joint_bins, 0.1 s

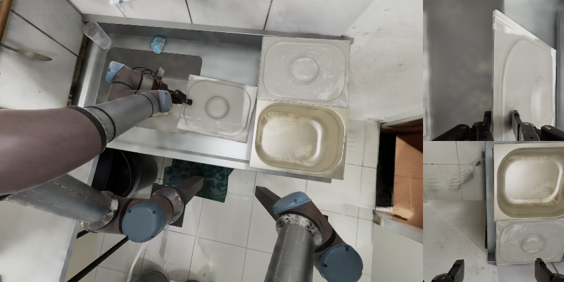R joints 45 -126 111 -94 -70 -40, 378 -346 418, 47 3 -88, 0 100 3, 88. L joints 97 -62 122 -139 -138 -165, 464 280 15, -4 -75 -66, -2 -66 75, 30. Camera 232 66 752, 10 10 -99, 16 -98 -9

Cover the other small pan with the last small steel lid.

128 128 128 128 128 128 255 129 125 127 133 128 129 1
